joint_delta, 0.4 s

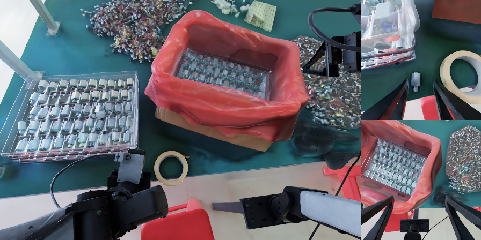R joints -13 77 98 -83 -5 -11, 276 -354 302, 47 -1 -88, -1 -100 0, 98. L joints -78 77 30 -26 -38 -62, 148 101 36, 64 -10 -76, -18 -98 -2, 50. Camera 50 16 550, 44 -11 -89, -11 -99 6

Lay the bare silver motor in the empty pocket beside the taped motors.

L517468471520501527501
